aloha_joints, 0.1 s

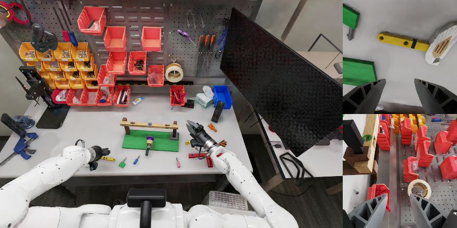R joints 28 4 -41 -120 -9 -11 -11, 511 -186 221, 78 62 0, 2 -3 100, 31. L joints -98 -55 115 -133 33 -15 -5, 391 309 94, 55 -7 -84, -4 99 -11, 39. Camera -81 -61 1046, 62 -2 -78, 0 -100 3
[-1.709, -0.965, 2.002, -2.329, 0.583, -0.262, -0.093, 0.49, 0.490, 0.064, -0.712, -2.089, -0.161, -0.194, -0.187, 0.40]

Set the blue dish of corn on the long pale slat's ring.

[-1.687, -0.974, 2.036, -2.277, 0.546, -0.306, -0.105, 0.50, 0.490, 0.064, -0.712, -2.089, -0.161, -0.194, -0.187, 0.39]
